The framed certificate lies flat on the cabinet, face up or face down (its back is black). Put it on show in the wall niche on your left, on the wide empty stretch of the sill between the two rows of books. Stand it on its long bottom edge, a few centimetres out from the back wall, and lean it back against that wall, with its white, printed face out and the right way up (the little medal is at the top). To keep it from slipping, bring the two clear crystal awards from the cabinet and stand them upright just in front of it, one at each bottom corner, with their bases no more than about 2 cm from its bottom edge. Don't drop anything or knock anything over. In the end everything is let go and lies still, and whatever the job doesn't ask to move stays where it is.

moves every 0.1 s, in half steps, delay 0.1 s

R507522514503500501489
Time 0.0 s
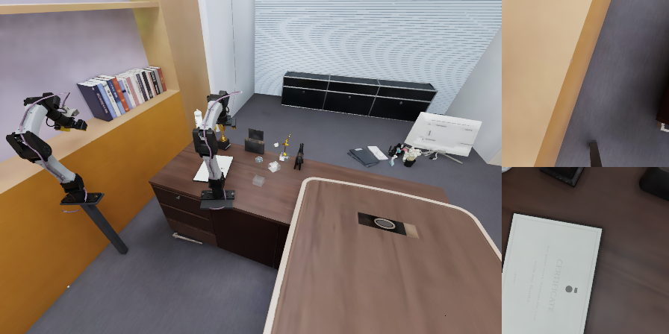C540 R459654526498589546600500503094 L240652520501588548600498501095

R514546531506500501489
R519564542508498502484
R523558552517496500489
R523550555523494499484
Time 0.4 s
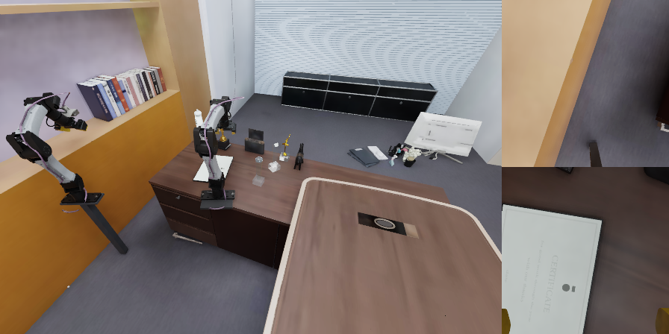C540 R461665528498591542600502502076 L240652520501588548600498501095

R523546555528494498489
R522546550529494497483
R523546547529494497488
R521548541529494497483
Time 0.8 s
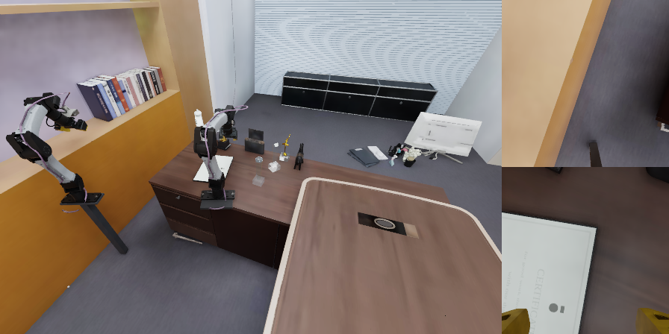C540 R465678532497590544600502502055 L240652520501588548600498501095

R522548539529494497489
R520550532529492497484
R520548530529492497489
R519548524531492496483
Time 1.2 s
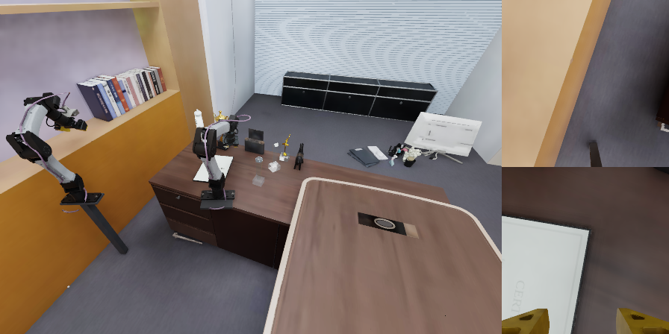C540 R468692533496588548600503503033 L240652520501588548600498501095

R516546520530492494488
R513546513530492494484
R512542511532492493490
R510518518527494494495
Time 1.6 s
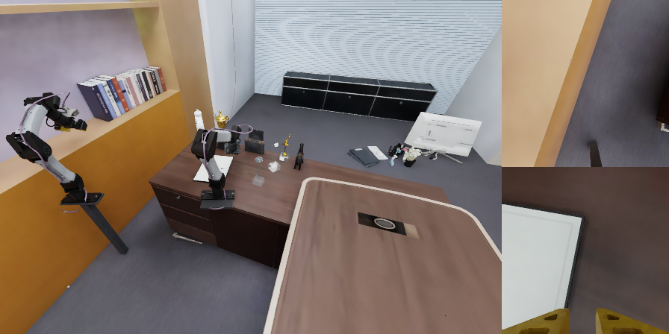C540 R469706530495585552600503504012 L240652520501588548600498501095

R508512519526494492500
R509508523526494492500
R506520513521494495500
R505508514517496496500
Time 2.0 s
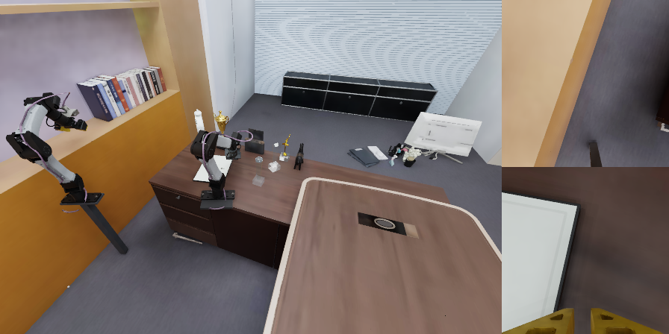C540 R470713529496582557600501505009 L240652520501588548600498501095

R505502521517496496491
R505506521515496497491
R501514516512496499500
R502514513509496499500
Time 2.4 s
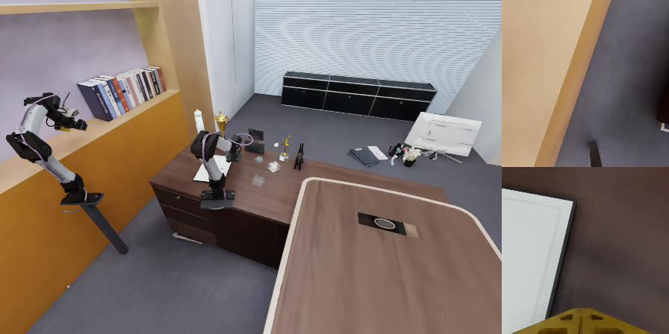C540 R470717529497580560600500506000 L240652520501588548600498501095

R503508515511496498500
R503506515511496498500
R504508512511496498500
R502508511509498499500
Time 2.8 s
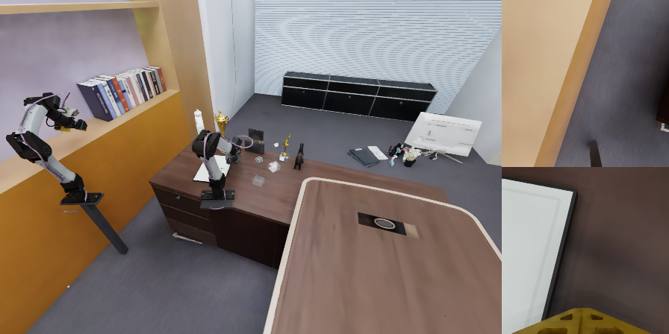C540 R470720529497580560600500506000 L240652520501588548600498501095

R504502512509498499500
R502496513509498499500
R502492513509498499500
R502492511507498500500
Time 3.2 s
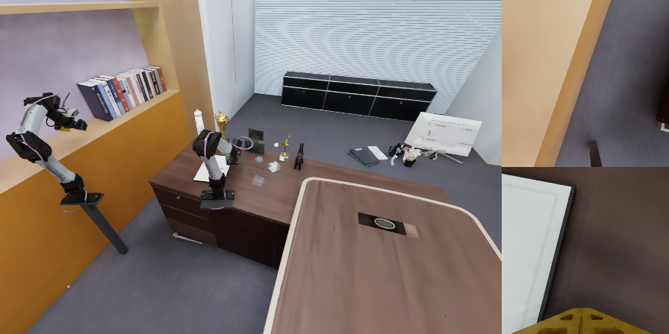C540 R470721529497579561600499506000 L240652520501588548600498501095

R501494509507498500500
R501494509507498500500
R500496507506498501500
R499496506
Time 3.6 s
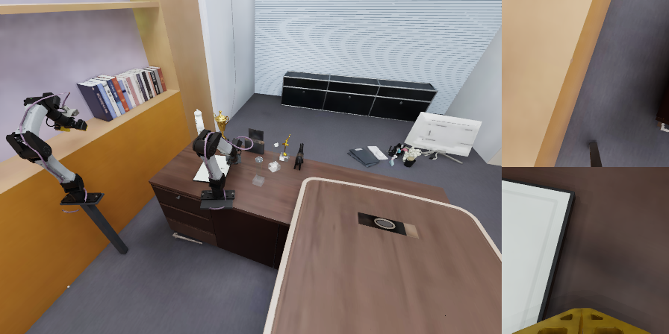C540 R470721530497578562600499506000 L240652520501588548600498501095

hold
hold
hold
hold
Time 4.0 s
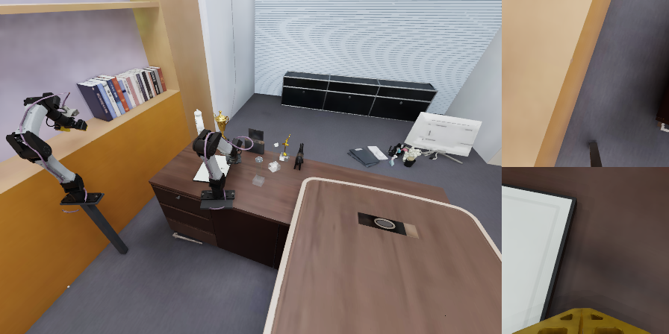C540 R470720530496577563600499507000 L240652520501588548600498501095

hold
R502510499
R501520497
R498528497
R498530497
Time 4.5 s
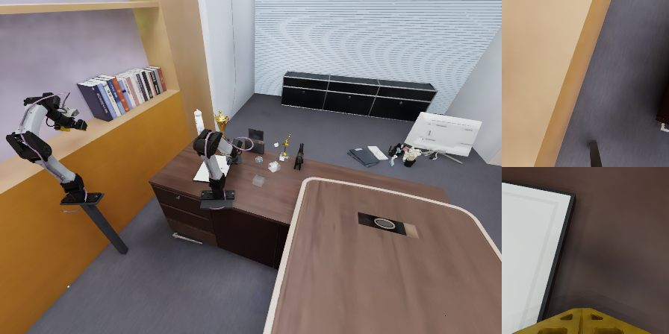C540 R470723530496578563600500507000 L240652520501588548600498501095

R497522502
R492516506
R484506509
R478500510
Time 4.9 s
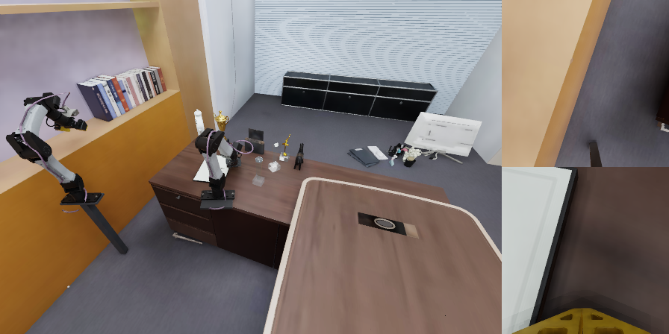C540 R470727529496578563600500507000 L240652520501588548600498501095

R468502510502498499500
R468502510499498498500
R461504510497496499500
R458508509496494501500
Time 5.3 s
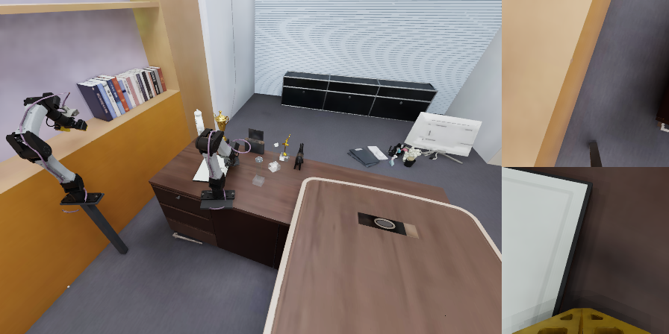C540 R465726532495576565599498511000 L240652520501588548600498501095

R454510510494492502500
R455512509492490503500
R454512510489490502500
R452514508489488502500
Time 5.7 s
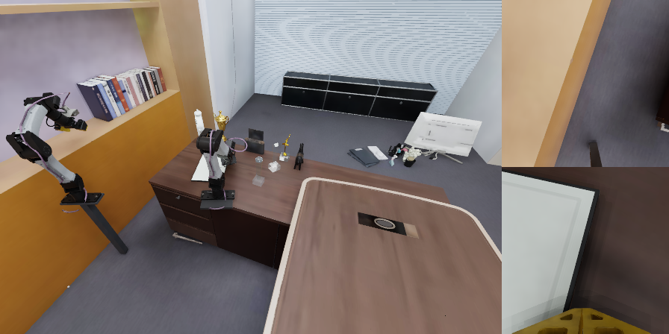C540 R459725536491574566598497517000 L240652520501588548600498501095

R451514507489488502500
R452516504488488504500
R451518502488488504500
R448518502487488502500
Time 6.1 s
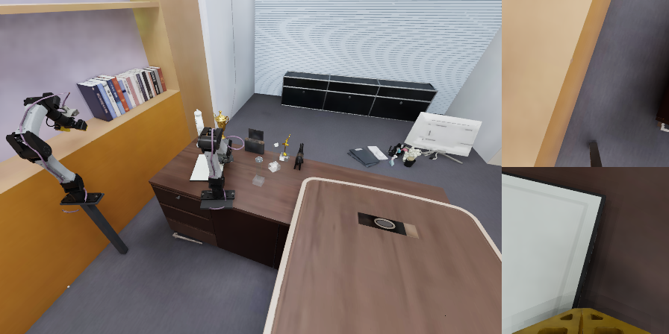C540 R453724539486574566597496525000 L240652520501588548600498501095

R446520499487488502500
R447520497487488502500
R452520497487488502500
R453522496486488500500
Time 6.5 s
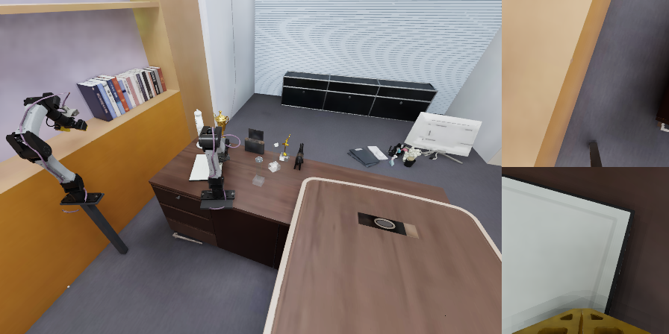C540 R445724542480573565594496534000 L240652520501588548600498501095

R453522496486488500500
R451522495486488500500
R452522494486488500500
R451520492484486499500
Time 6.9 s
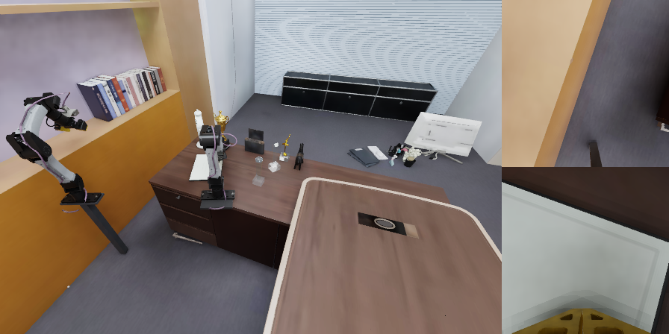C540 R438724545475573563591496541000 L240652520501588548600498501095

R451520492484486499500
R451522492484486499500
R451522492486484497500
R450522491486484497500
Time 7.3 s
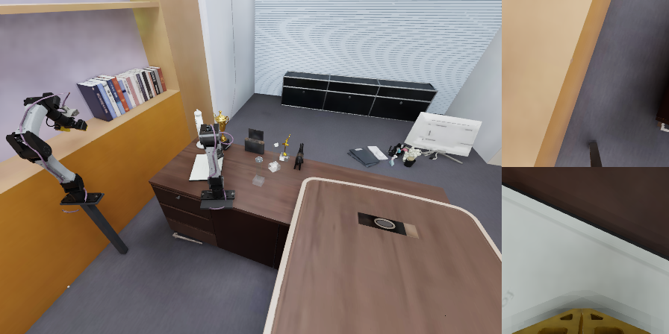C540 R431724547470573561588496548000 L240652520501588548600498501095

R449520489486484497500
R449522489486482497500
R449522489486482497500
R449520489486482497500
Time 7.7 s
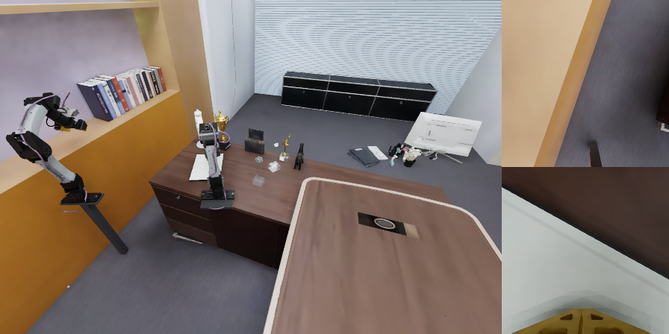C540 R424724549465574558584496555000 L240652520501588548600498501095

R463522484486486497500
R466522482486486497500
R469522483488486496500
R465522485488486496500
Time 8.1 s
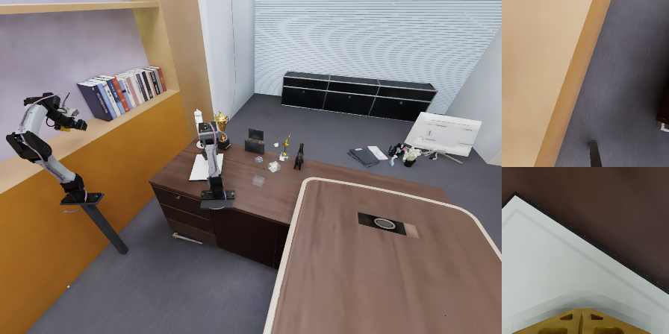C540 R419724550461574556580497560000 L240652520501588548600498501095

R473522482488490496500
R478522481487490495500
R478522481487492495500
R474522484487490495500
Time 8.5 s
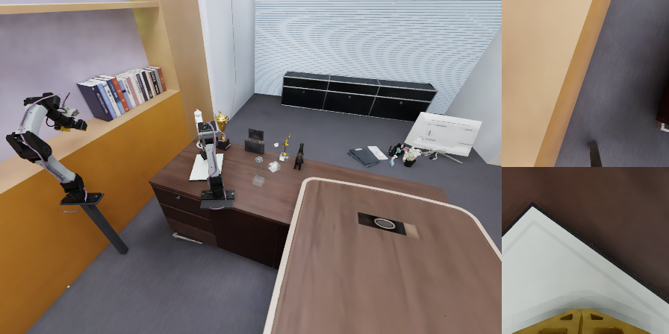C540 R415724550459574554577496563000 L240652520501588548600498501095

R473522482488490496500
R476522483488490496500
R482522481488492496500
R486522480488494496500
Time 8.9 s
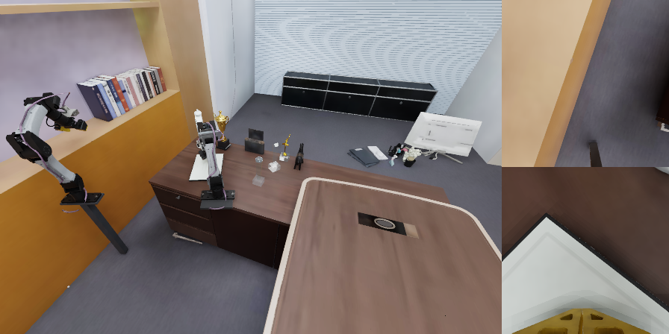C540 R412724551457574553575496566000 L240652520501588548600498501095

R489522481487496495500
R491522480487496495500
R491522480487496495500
R492522478488496496500
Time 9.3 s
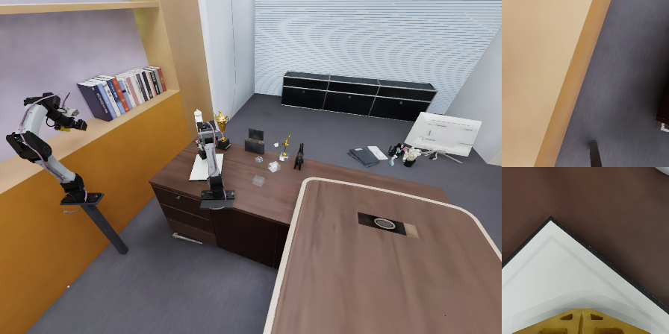C540 R412724551457574552574496567000 L240652520501588548600498501095

R494522480488498496500
R499520481488498496500
R502520482489500498500
R503520483491500497500
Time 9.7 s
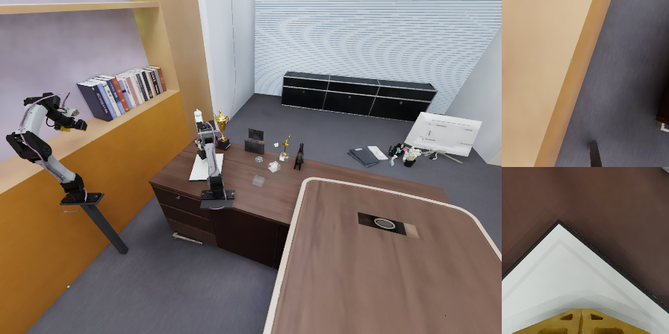C540 R410724551456574551573497568000 L240652520501588548600498501095

R503520483491500497500
R503520483491500497500
R504518485492500498500
R503518486493500497500
R503518486493500497500
R503518486493500497500
R503518486493500497500
R503518486493500497500
R503518486493500497500
R503518486493500497500
R503516486493500497500
R503518486493500497500
R508498480492500498514
R512480472492502498508
R522468468490508500515
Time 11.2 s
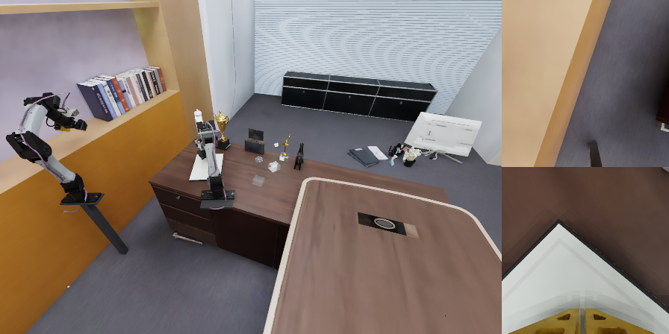C540 R411724550457575550573497568006 L240652520501588548600498501095

R531458471492514503508
R545456484498528508521
R556452500504538512515
R568448514507548514524
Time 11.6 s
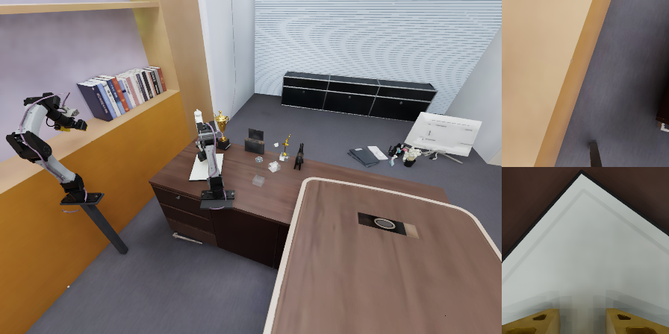C540 R414724542459581542576505565028 L240652520501588548600498501095

R575448524510554515517
R574446527513556515525
R573446528513558515517
R574444529515558514525
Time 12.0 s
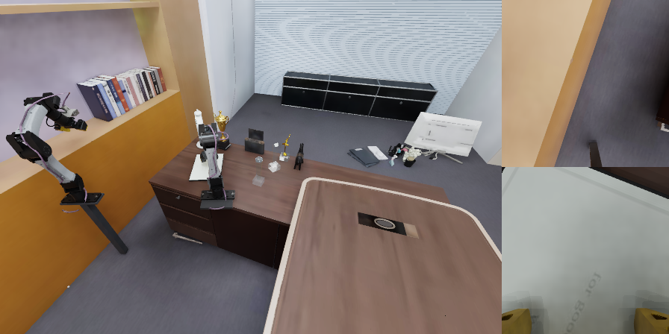C540 R423723538466582545588511546060 L240652520501588548600498501095

R574444529515556514516
R557446534518544512508
R550448534521536510511
R547450533522530507511
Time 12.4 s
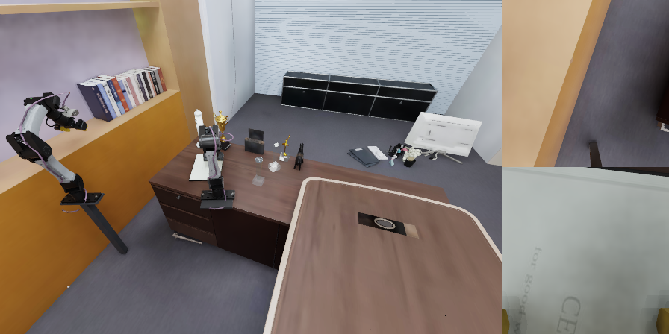C540 R432722537473583548595517525083 L240652520501588548600498501095

R549452532522530507506
R540454533522524504500
R534456532524518503500
R533458531523516501500
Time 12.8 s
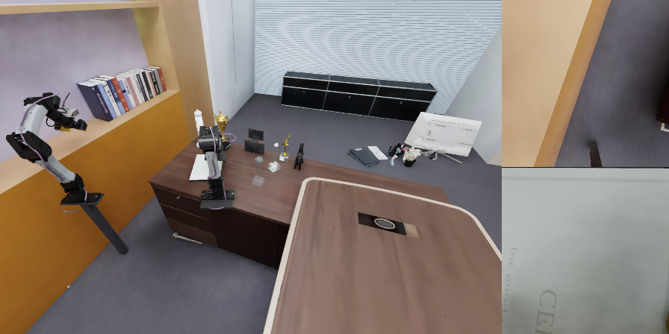C540 R435722537475583550597519517091 L240652520501588548600498501095

R538460530523514501500
R538462530523514501500
R536464528523512501500
R532460529524510500500
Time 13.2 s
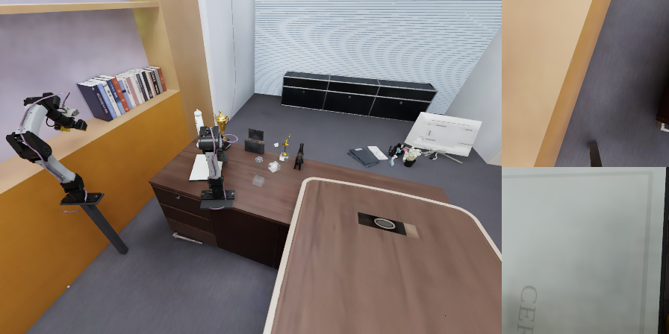C540 R439723536477584550597519512091 L240652520501588548600498501095

R524454535526508502500
R517450539527506501500
R513448540527504501500
R513448540529504500500
